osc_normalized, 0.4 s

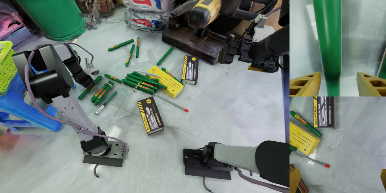R 296 -265 297, 42 4 -91, -14 -98 -11, 94. L 327 413 37, -8 -4 -100, -44 -90 6, 42. Camera -31 10 618, 47 9 -88, 10 -99 -5

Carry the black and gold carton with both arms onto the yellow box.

[0.106, -0.004, -0.110, 0.106, 0.094, -0.188, -1.00, 0.011, -0.034, 0.366, -0.021, -0.052, -0.096, 0.10]
